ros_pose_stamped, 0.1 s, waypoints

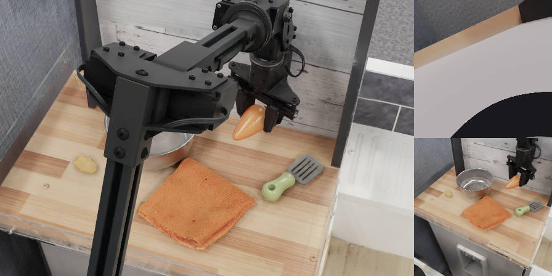R 393 -39 66, -1 1 -100, -36 -93 0, 30. Camera -170 -163 684, 62 21 -76, 32 -95 0
pose: {position: {x: 0.3930, y: -0.0385, z: 0.0663}, orientation: {x: -0.983, y: 0.184, z: 0.003, w: 0.003}}
gripper: {position: 0.0298}

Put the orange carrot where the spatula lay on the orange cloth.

pose: {position: {x: 0.3952, y: -0.0435, z: 0.0318}, orientation: {x: -0.983, y: 0.185, z: 0.005, w: 0.002}}
gripper: {position: 0.0163}
